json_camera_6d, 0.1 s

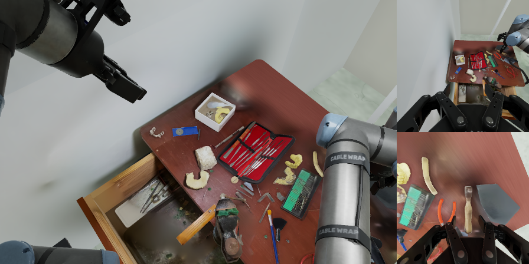R 462 168 857, 0 70 71, 100 1 -1, 63. L -128 -93 552, 35 19 92, 67 63 -39, 88. Camera 851, 0 -54 -84
{"right": {"position": [0.462, 0.168, 0.857], "rotation": [0.015, -0.711, 0.703, 1.000, 0.011, -0.011], "gripper": 0.063}, "left": {"position": [-0.128, -0.093, 0.552], "rotation": [0.655, -0.750, -0.095, 0.669, 0.633, -0.390], "gripper": 0.088}}

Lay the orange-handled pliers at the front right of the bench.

{"right": {"position": [0.430, 0.166, 0.861], "rotation": [0.144, -0.782, 0.606, 0.990, 0.110, -0.094], "gripper": 0.063}, "left": {"position": [-0.128, -0.093, 0.552], "rotation": [0.655, -0.750, -0.095, 0.669, 0.633, -0.390], "gripper": 0.088}}
